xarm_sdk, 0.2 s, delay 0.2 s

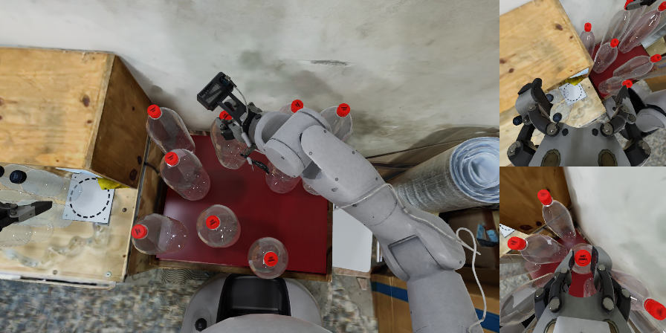R 519 112 351, 47 61 -64, 79 -61 1, 30. L 320 442 466, 66 -39 -64, -50 -87 1, 121. Camera 227 38 974, 27 1 -96, 5 -100 0
right.set_servo_cartesian([519.4, 111.8, 350.9, 179.2, -50.3, 53.0])
right.set_gripper_position(215)
left.set_servo_cartesian([319.6, 441.7, 466.0, 179.2, -50.1, -29.4])
left.set_gripper_position(850)

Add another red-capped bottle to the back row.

right.set_servo_cartesian([546.3, 83.0, 349.7, 179.8, -49.9, 47.9])
right.set_gripper_position(117)
left.set_servo_cartesian([319.5, 441.9, 465.8, 179.2, -50.1, -29.4])
